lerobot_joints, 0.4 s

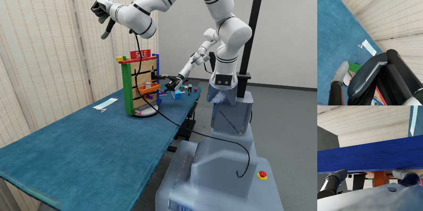R joints 29 -72 31 -109 -177 -5 -113, 391 -112 179, 85 47 24, 12 27 -95, 85, tips -5 74 141, -13 147 153, -15 87 76, -34 79 72, -51 80 66. L joints -58 -27 9 -93 82 78 0, 500 292 507, 64 -28 -72, 47 -60 65, 86, tips 6 72 142, 17 148 151, 21 87 84, 37 78 73, 54 80 67. Camera 1 906 486, 34 -85 -40, -93 -37 -1
{"right_j1.pos": 29.5, "right_j2.pos": -71.6, "right_j3.pos": 30.6, "right_j4.pos": -108.5, "right_j5.pos": -177.4, "right_j6.pos": -4.8, "right_j7.pos": -112.5, "right_grip.pos": 82, "right_thumb_x.pos": -4.9, "right_thumb_y.pos": 74.3, "right_thumb_z.pos": 141.3, "right_index_x.pos": -12.6, "right_index_y.pos": 147.0, "right_index_z.pos": 152.5, "right_middle_x.pos": -15.4, "right_middle_y.pos": 86.8, "right_middle_z.pos": 76.4, "right_ring_x.pos": -34.2, "right_ring_y.pos": 78.7, "right_ring_z.pos": 72.5, "right_little_x.pos": -51.4, "right_little_y.pos": 80.2, "right_little_z.pos": 66.2, "left_j1.pos": -58.0, "left_j2.pos": -26.6, "left_j3.pos": 9.5, "left_j4.pos": -92.6, "left_j5.pos": 82.5, "left_j6.pos": 78.5, "left_j7.pos": 0.1, "left_grip.pos": 83, "left_thumb_x.pos": 5.6, "left_thumb_y.pos": 72.1, "left_thumb_z.pos": 141.7, "left_index_x.pos": 17.4, "left_index_y.pos": 148.3, "left_index_z.pos": 150.9, "left_middle_x.pos": 21.2, "left_middle_y.pos": 86.7, "left_middle_z.pos": 83.7, "left_ring_x.pos": 37.0, "left_ring_y.pos": 77.6, "left_ring_z.pos": 72.6, "left_little_x.pos": 54.4, "left_little_y.pos": 80.3, "left_little_z.pos": 67.3}

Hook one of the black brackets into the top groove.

{"right_j1.pos": 33.1, "right_j2.pos": -69.6, "right_j3.pos": 28.8, "right_j4.pos": -97.6, "right_j5.pos": -176.9, "right_j6.pos": 9.7, "right_j7.pos": -111.9, "right_grip.pos": 88, "right_thumb_x.pos": -4.9, "right_thumb_y.pos": 74.9, "right_thumb_z.pos": 141.0, "right_index_x.pos": -12.6, "right_index_y.pos": 146.4, "right_index_z.pos": 152.6, "right_middle_x.pos": -15.4, "right_middle_y.pos": 86.8, "right_middle_z.pos": 76.4, "right_ring_x.pos": -34.2, "right_ring_y.pos": 78.7, "right_ring_z.pos": 72.5, "right_little_x.pos": -51.4, "right_little_y.pos": 80.2, "right_little_z.pos": 66.2, "left_j1.pos": -58.0, "left_j2.pos": -26.6, "left_j3.pos": 9.5, "left_j4.pos": -92.6, "left_j5.pos": 82.5, "left_j6.pos": 78.5, "left_j7.pos": 0.1, "left_grip.pos": 85, "left_thumb_x.pos": 5.5, "left_thumb_y.pos": 72.7, "left_thumb_z.pos": 141.3, "left_index_x.pos": 17.5, "left_index_y.pos": 147.7, "left_index_z.pos": 151.0, "left_middle_x.pos": 21.2, "left_middle_y.pos": 86.7, "left_middle_z.pos": 83.7, "left_ring_x.pos": 37.0, "left_ring_y.pos": 77.7, "left_ring_z.pos": 72.5, "left_little_x.pos": 54.3, "left_little_y.pos": 80.3, "left_little_z.pos": 67.3}
